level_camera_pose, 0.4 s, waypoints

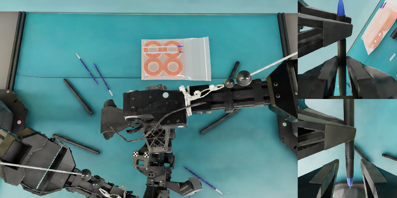R 55 677 146, 41 91 3, -5 -1 100, 26. L 22 697 137, 10 -8 99, 47 88 3, 8. Camera 801, 0 95 30, 100 0 0
R514669286541591503495499600026 L505674284510492599547588503008

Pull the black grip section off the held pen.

R514668286540592503495499600026 L505674284510492599547588502000
